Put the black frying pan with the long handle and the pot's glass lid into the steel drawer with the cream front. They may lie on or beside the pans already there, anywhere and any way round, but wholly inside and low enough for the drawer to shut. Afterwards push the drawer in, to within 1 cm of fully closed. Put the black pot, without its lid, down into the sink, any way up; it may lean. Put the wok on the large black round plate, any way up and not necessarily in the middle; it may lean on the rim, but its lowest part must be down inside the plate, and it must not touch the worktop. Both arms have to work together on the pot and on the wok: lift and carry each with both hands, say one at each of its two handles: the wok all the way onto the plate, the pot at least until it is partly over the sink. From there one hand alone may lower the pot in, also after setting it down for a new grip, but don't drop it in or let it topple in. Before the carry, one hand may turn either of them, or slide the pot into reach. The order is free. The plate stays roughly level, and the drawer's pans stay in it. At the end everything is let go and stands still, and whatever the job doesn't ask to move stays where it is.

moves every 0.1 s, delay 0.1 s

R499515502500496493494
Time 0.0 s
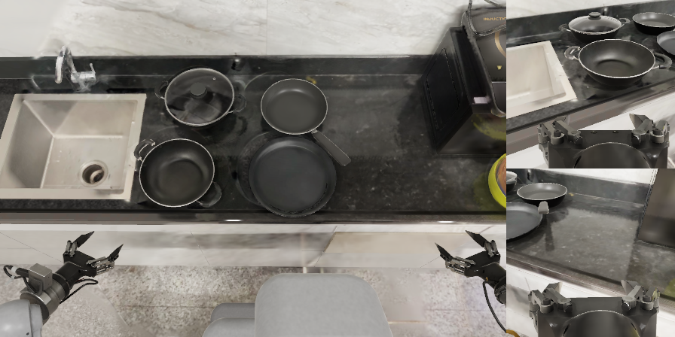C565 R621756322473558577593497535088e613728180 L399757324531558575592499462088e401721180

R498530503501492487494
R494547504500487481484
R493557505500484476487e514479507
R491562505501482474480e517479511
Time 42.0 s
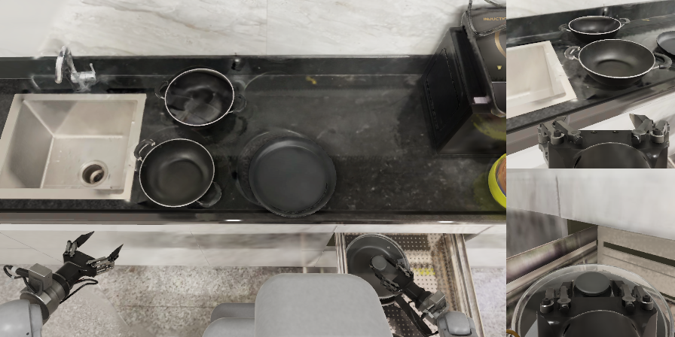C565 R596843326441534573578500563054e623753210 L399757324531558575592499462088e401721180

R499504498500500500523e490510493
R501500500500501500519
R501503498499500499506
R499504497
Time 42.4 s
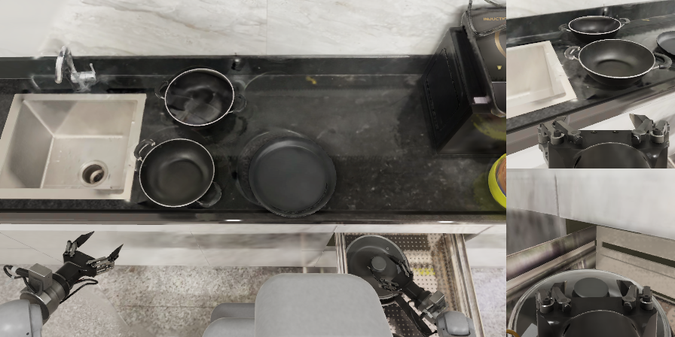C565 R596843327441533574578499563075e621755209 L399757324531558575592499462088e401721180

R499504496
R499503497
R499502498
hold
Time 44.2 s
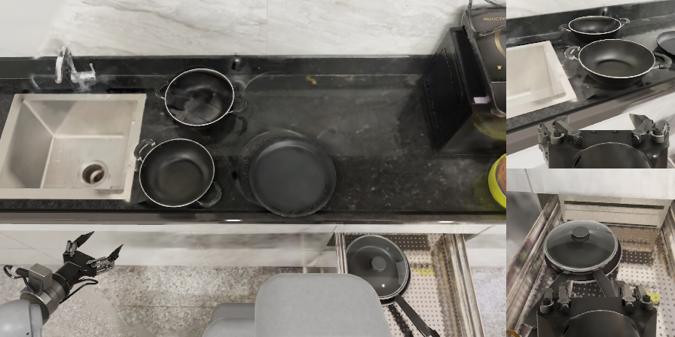C565 R615820265492571570599502510055e595695166 L399757324531558575592499462088e401721180

R509487440492511497495e470452498
R506493442496506498500e482463503
R505509444497503499500
R504520448
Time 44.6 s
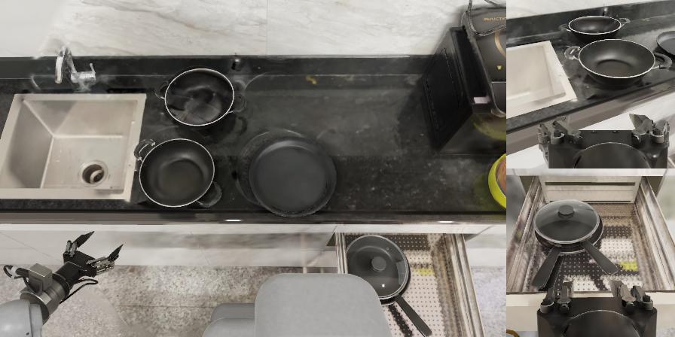C565 R616817241501577564600499499051e585683165 L399757324531558575592499462088e401721180

R503533473
R503544492e518535498
R501532511e521528502
R500517516
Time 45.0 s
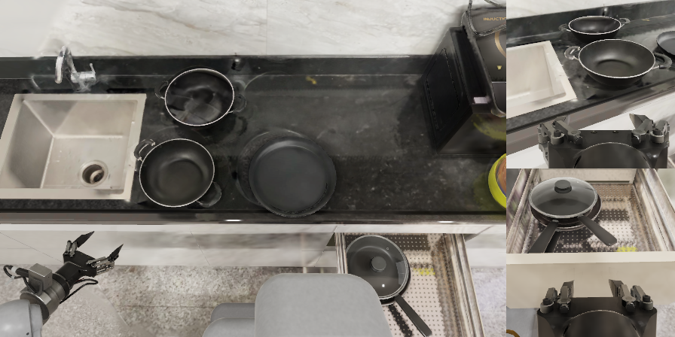C565 R617831236501577564600499499051e587689164 L399757324531558575592499462088e401721180

R500506526
R499501535
R499498546
R498495560504500500500
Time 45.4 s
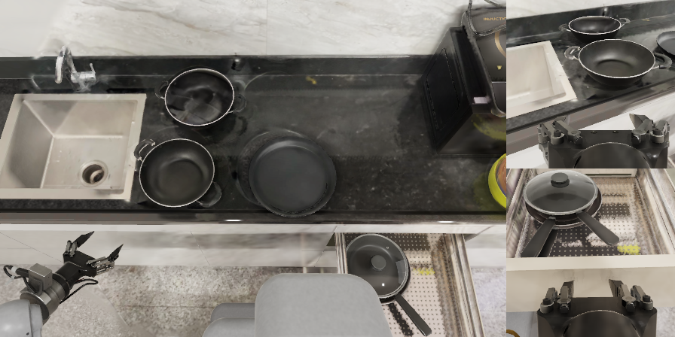C565 R617834243502579561600499498051e592694165 L399757324531558575592499462088e401721180

R497492570505499500500
R497492572504499500500
R497493569503499500500
R496493567503499500500
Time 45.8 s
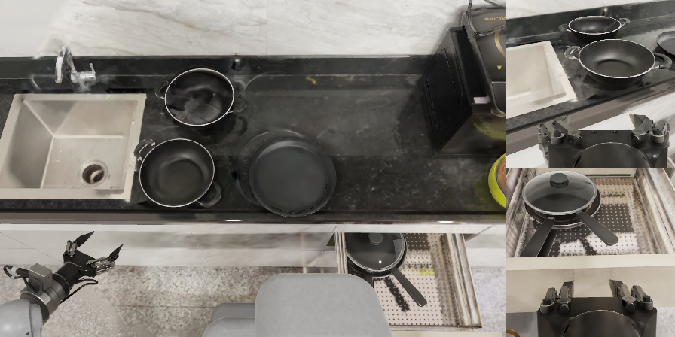C565 R618834269502579562600499498051e602704169 L399757324531558575592499462088e401721180

R497494566503499500500
R497494566503499500500e531530525
R497493567503499500500e532530530
R497494566
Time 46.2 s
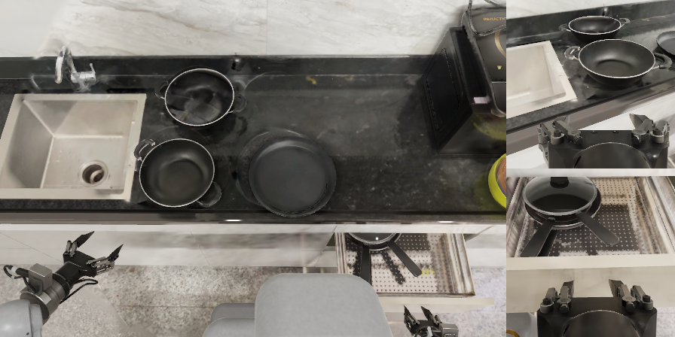C565 R618834293502578562600499498051e613717178 L399757324531558575592499462088e401721180

R497494564
R497495564
R498495562
R498495561e526521547
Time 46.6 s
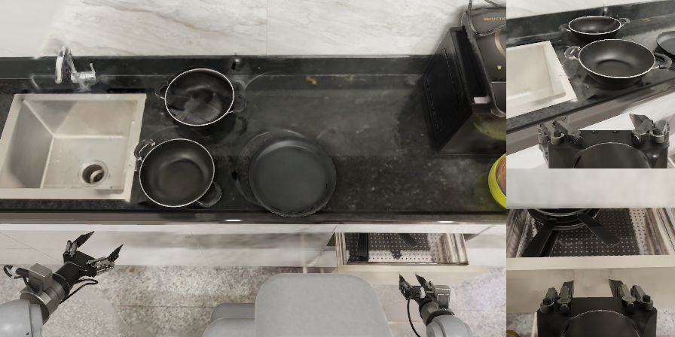C565 R618834318501578563600499499051e624729192 L399757324531558575592499462088e401721180

R499496553e524513546
R500496547
R501499533
R502499524
